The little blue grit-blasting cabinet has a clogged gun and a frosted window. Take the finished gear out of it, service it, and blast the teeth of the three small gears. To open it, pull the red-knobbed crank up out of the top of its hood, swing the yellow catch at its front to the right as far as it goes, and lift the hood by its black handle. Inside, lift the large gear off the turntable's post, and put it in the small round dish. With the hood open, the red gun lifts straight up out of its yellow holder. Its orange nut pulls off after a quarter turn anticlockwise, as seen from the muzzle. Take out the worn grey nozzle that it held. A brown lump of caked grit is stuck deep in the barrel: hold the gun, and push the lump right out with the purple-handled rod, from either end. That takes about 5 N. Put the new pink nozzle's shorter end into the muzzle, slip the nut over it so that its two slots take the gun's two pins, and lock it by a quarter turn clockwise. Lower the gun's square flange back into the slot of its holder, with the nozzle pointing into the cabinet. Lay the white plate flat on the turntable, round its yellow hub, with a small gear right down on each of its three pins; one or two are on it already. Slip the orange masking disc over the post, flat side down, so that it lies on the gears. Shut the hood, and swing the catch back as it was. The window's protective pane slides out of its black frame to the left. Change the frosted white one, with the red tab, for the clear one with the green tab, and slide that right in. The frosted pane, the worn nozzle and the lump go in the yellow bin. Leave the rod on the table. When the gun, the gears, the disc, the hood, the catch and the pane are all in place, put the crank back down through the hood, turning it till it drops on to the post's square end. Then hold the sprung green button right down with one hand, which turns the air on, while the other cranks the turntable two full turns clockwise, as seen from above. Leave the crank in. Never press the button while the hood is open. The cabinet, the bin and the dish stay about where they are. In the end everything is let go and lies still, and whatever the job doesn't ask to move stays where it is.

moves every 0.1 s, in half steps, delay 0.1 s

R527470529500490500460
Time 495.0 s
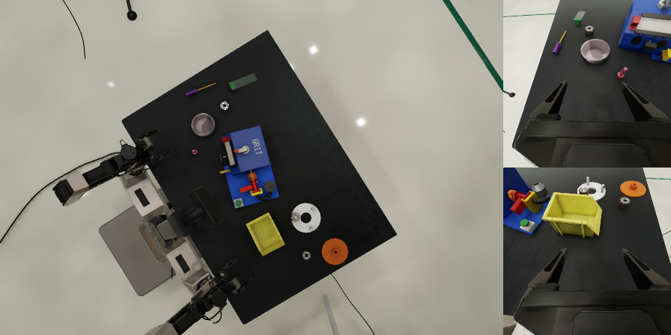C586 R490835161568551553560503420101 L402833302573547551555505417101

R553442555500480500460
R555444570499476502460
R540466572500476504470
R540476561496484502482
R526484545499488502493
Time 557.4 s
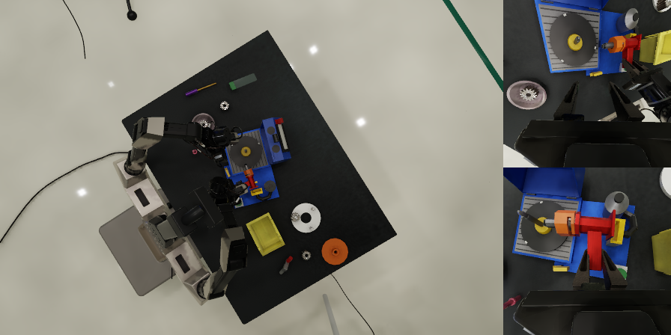C586 R488842252555575537543513411022 L471819285538590480522471407058

R471490508527480522490
R473490509527480522490
R477490509528480520490
R479492511528482520490
R479492511527482522490
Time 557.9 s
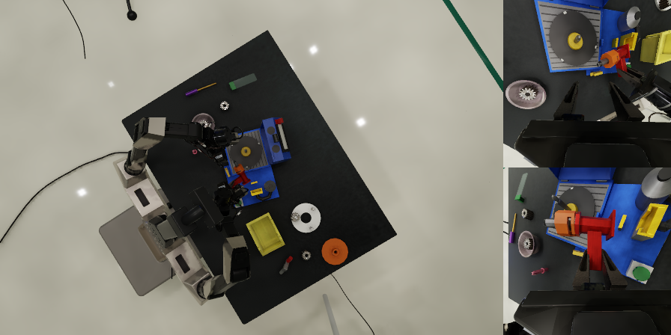C586 R479842256531572563554541426022 L471819285538590480522471407058

R480492513527480522490
R481492514527480522490
R483494515528482520490
R485496516528480520490
R488500519527480522490
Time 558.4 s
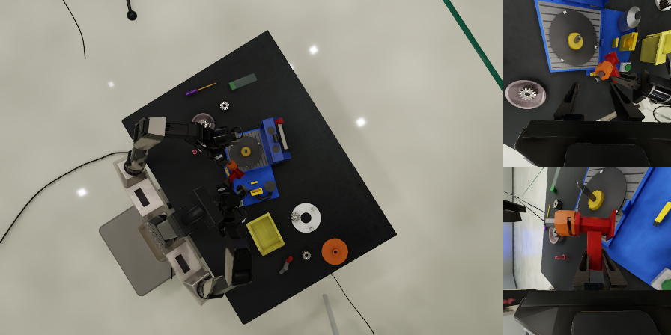C586 R473841260504558581554567449022 L471820285538591480522470407058

R489504521525480520490
R493506526525480520490
R495508527525480520490
R501506517514490511490
R508504517509494508490
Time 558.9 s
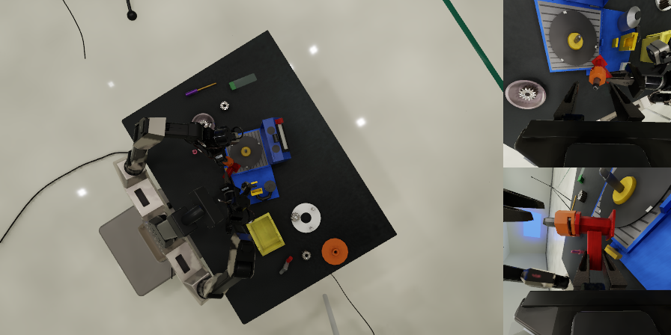C586 R471843266480539590548584474022 L471820285538591480522470407058

R508496517511492509490
R510494518512494507490
R512500515508496505490
R508498514508496505490
R507496516508496505490
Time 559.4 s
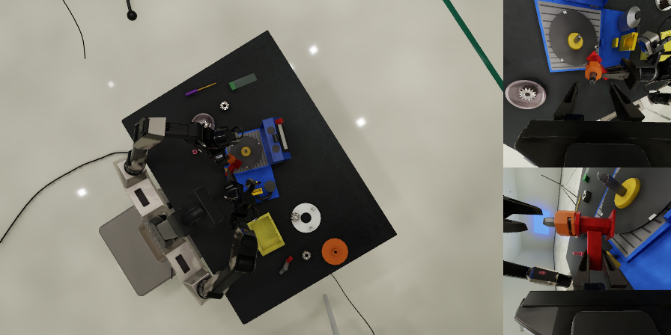C586 R472844270473532591544588482022 L471820285538591480522470407058

R507494516510494506490
R507494511507496504490
R506494506
R502492501
R498490499
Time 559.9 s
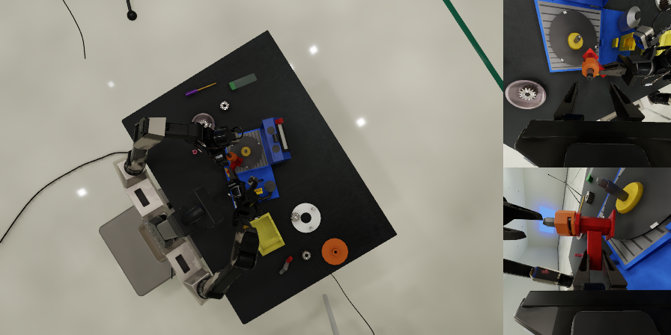C586 R474845272470528591542590486022 L471820285538591480522470407058

R498490499
R500490500
R500492500
R498494499
hold
hold
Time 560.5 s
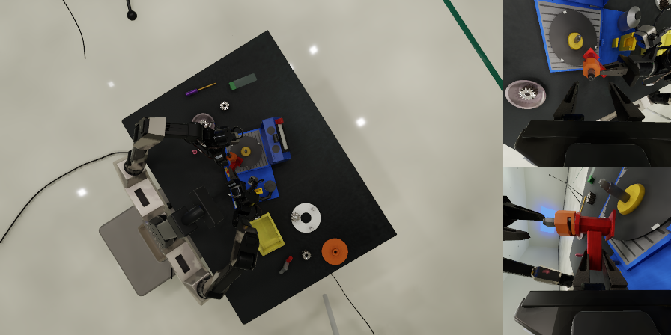C586 R474844272470527591541590487022 L471820285538591480522470407058

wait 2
L507520497
L512538496498498499500
L510546495
L502534497498500503500
L503526495
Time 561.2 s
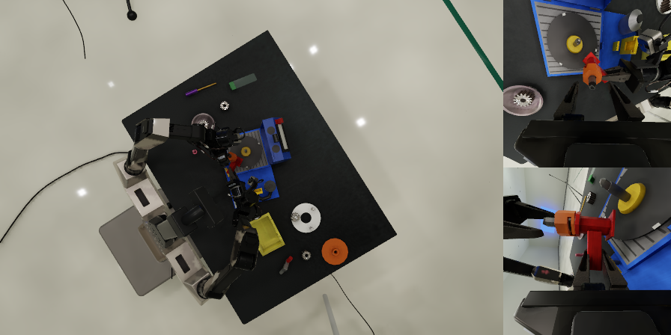C586 R474844272470527591541590487022 L474825284539590480523469408058

L505524496
L505522496
L503522495
L503520495
L503520495
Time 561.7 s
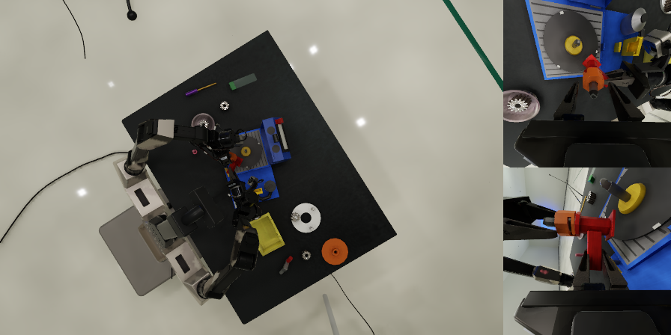C586 R474844272470527591541590487022 L476829283539590479523469408058

L503520495
L502518497
L499512497
L498506499
L498504499
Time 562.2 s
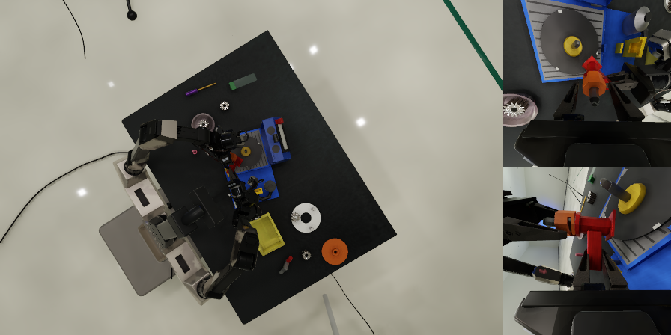C586 R474844272470527591541590487022 L477832283539590479523469408058

L498504499
L498504499
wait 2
L498502499500500500460
L498500499500500500460
L498500499500500500460
L500498500500500500463
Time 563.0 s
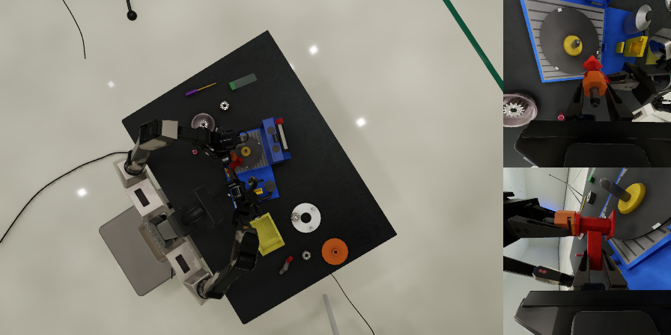C586 R474844272470527591541590487022 L476832282539590479523469408038

L500498500500500500463
L500498500500500500463
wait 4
L500500500495494504490
L500500500490488505490
L503500499487484506490
L503502502487484509490
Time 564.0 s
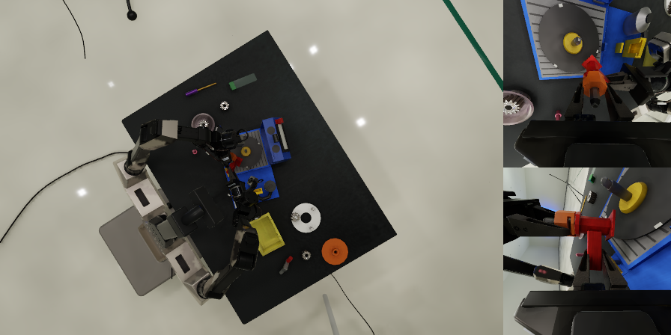C586 R473844272469527591541590487022 L476832282537590477529466411038

L503502502487476509490
L503502502486468508490
L502502501484466507490
L502500501484464507490
L499502502485464509490
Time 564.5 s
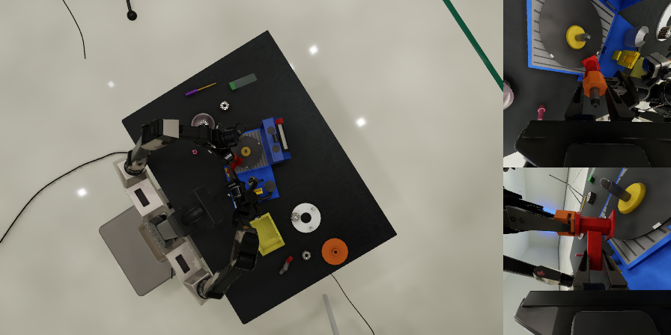C586 R474844272470527591541590487022 L477832283537590475550459424038

L499502502485466509490
L499502502486466508490
L499502502486464508490
L499502502486464508490
L499502502486464508490
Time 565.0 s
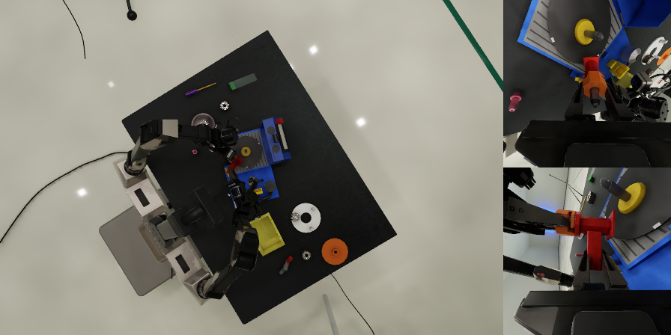C586 R474844272470527591541590487022 L476832283538589475576455453038

L499502502486464508490
L499502502485466509490
L499502502485466509490
L499502502486464508490
L499502502486464508490
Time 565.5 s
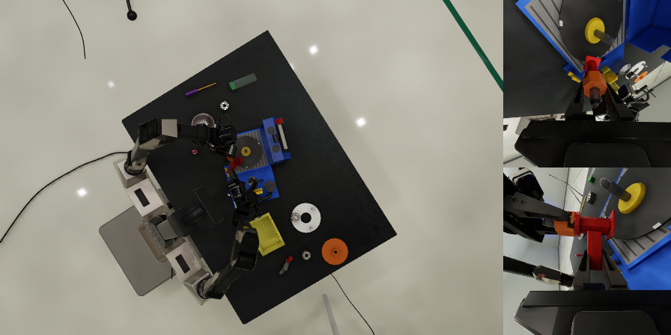C586 R474844272470527591541590487022 L476832283539589475589457487038

L499502502486466508490
L499502502486466508490
L499502502486464508490
L499502502486464508490
L497502501486464508490
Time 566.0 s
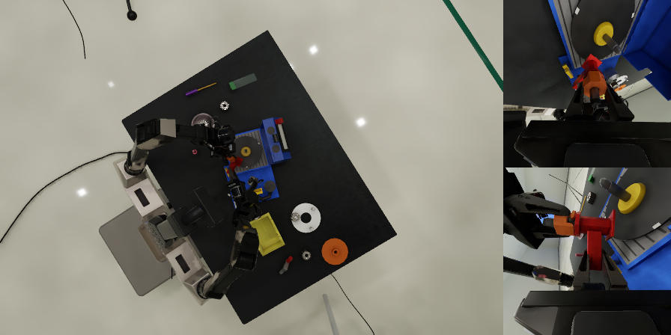C586 R474844272470527591541590487022 L476832283541588475591464522038

L497498501492480505490
L496494502
L496490502
L493488503
L496484502
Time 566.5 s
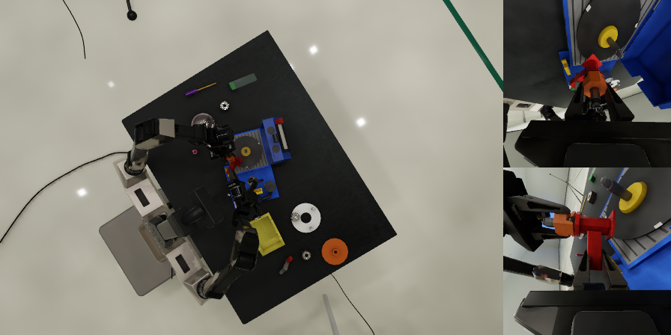C586 R473843272469527591541590487022 L475832283541588476588469535038

L497480501
L496480502
L496480502
L495478504
L497478505
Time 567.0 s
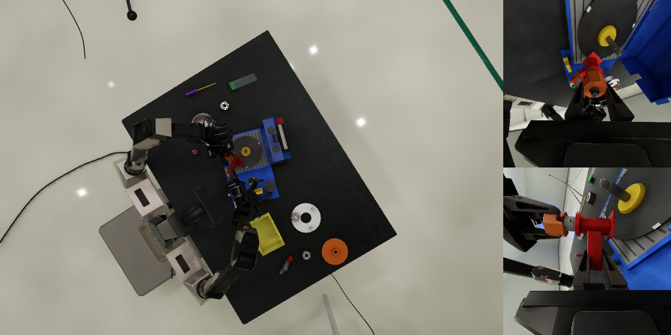C586 R474844272470527591541590487022 L474829283540588476589469535038

L500484504
L503490502
L502496501
L502496501
L502496501
L502496501
L502498501
hold
L501498503501504498490
L498496506
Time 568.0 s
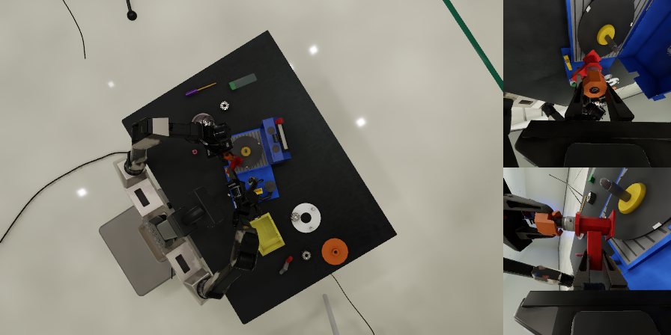C586 R474844272470527591541590487022 L473826284540588476589469534038

L495488508
L493478507
L491474506
L491472506
L491474506
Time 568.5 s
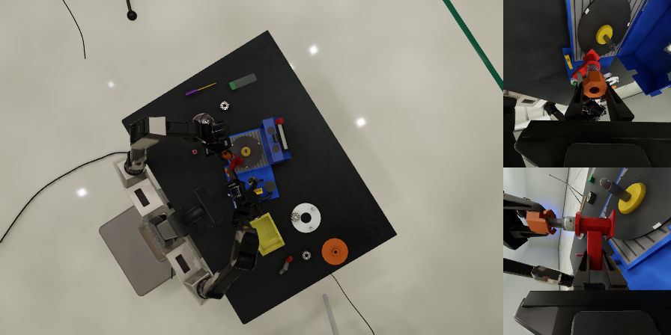C586 R474844272470527591541590487022 L472823285540588476589468533038

L493474507
L491472506
L490470508
L486474503
L481480500499502497490
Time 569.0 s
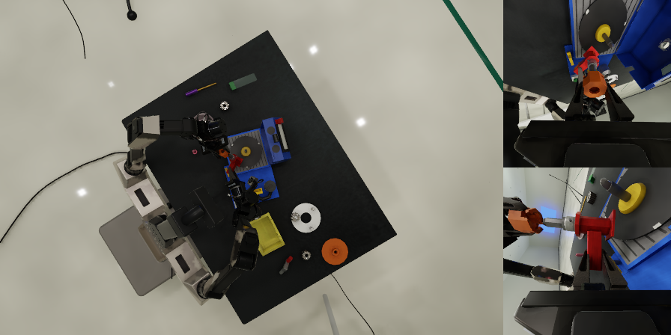C586 R474844272470527591541590487022 L469817287540588476589468533038

L460502484497502493490
L443520471494500491490
L429528462493502493490
L452514472496502495490
L457522475
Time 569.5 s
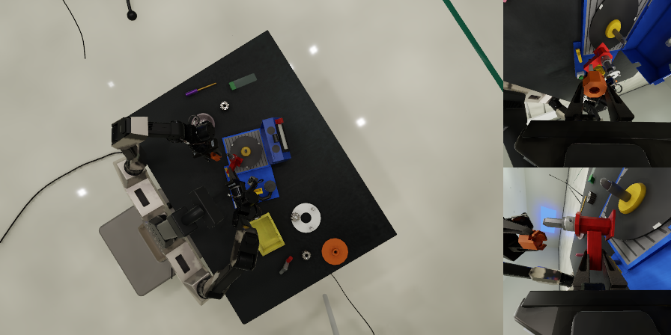C586 R474844272470527591541590487022 L461819283545586474587465534038

L453534473500502500490
L439550466501504506490
L458532476
L465538480505502510490
L466554483510500518490
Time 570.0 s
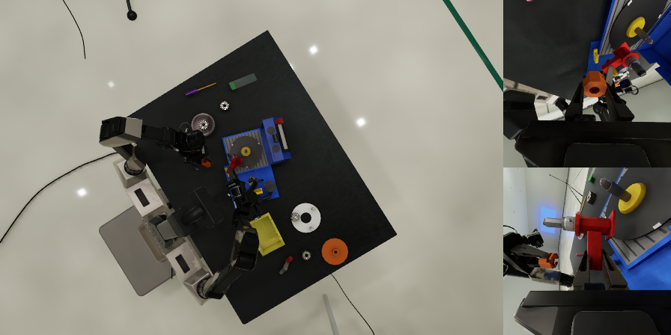C586 R474844272470527591541590487022 L450827277544586474588466533038

L461564475509504523490
L466574479514504530490
L474578486518504535490
L484554488511504524490
L489552491513504525490
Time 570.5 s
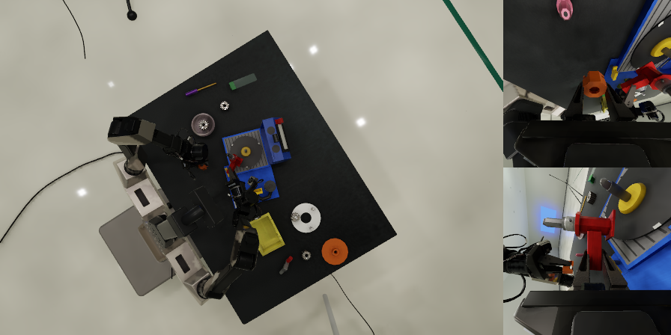C586 R474844272470527591541590487022 L443841274525595484593480531038

L490558496517502530490
L493548493511504524490
L494546494507504516490
L498542499506502509490
L498544499506500509490
